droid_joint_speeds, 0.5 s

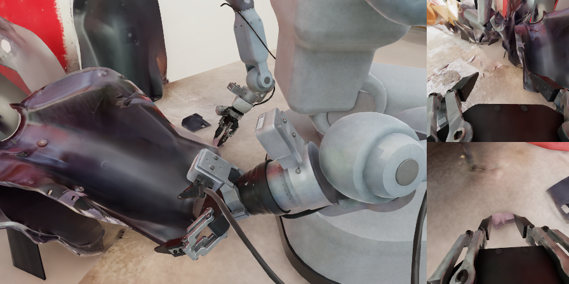R joints -17 30 -117 87 85 43 22, 193 -383 22, 54 15 -83, 26 -96 -1, 48. L joints 116 -75 -72 -135 -21 32 37, 304 331 376, 79 -22 -57, -26 -97 1, 101. Camera 246 652 750, -3 -82 -58, -100 4 0

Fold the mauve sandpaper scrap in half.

[-0.52, -0.09, 0.58, -0.17, -0.29, 0.10, -0.01, 0.62, 0.00, 0.00, 0.00, 0.00, 0.00, 0.00, 0.00, 0.00]
